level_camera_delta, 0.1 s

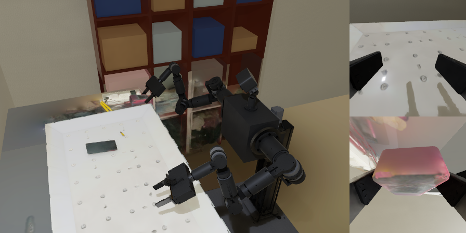R -211 1111 1848, -67 69 -27, 44 8 -89, 73. L -72 1007 881, -84 52 -13, -15 -1 99, 86. Base. Head -17 40. Camera 1241, 0 56 83, 100 0 0

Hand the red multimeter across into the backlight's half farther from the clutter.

R492457474501500514459 L500500500 B500500500 E500500
